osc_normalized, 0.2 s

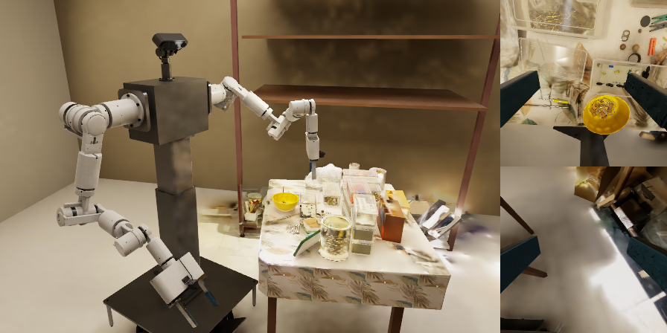R 513 -406 -54, 73 3 -68, 2 -100 -3, 94. L 508 394 159, 7 4 -100, 50 -87 0, 94. Base. Camera 1129 -1070 761, -52 78 -34, 83 55 0

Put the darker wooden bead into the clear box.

[0.000, 0.000, 0.000, 0.000, 0.000, 0.000, -1.00, 0.000, 0.000, 0.000, 0.000, 0.000, 0.000, -1.00, 0.063, 0.015, -0.027]
